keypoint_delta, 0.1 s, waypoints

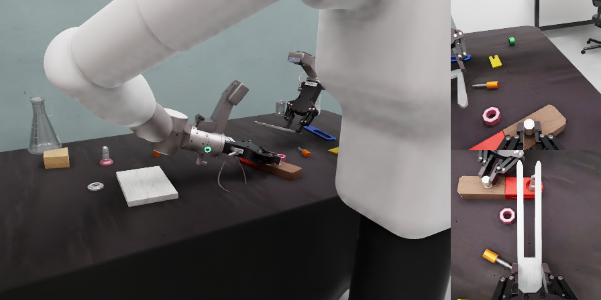R 186 304 1040, -45 77 -45, -71 -1 71, 33. L 118 330 866, 91 33 26, 27 0 -96, 16. Camera 366, 0 34 94, 100 0 0

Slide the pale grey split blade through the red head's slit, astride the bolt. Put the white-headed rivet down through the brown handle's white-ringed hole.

R500501502476498520523498473 L501505500494502515503502485
